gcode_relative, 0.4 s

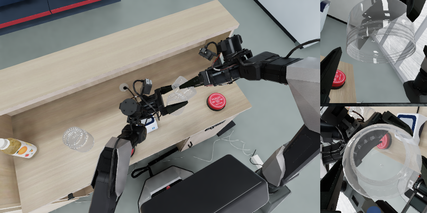R 386 -210 318, 37 77 -51, 19 -60 -77, 86. L 382 -178 295, -18 -94 28, -83 30 47, 106. Camera 152 27 846, 36 -20 -91, -48 -88 0

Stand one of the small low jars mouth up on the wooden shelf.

T1 G91 G1 X-0.7 Y0.8 Z0.1 A0.0 B0.0 C0.0 S45.3
T2 G91 G1 X0.2 Y-0.1 Z0.4 A0.2 B0.3 C-0.6 S64.6
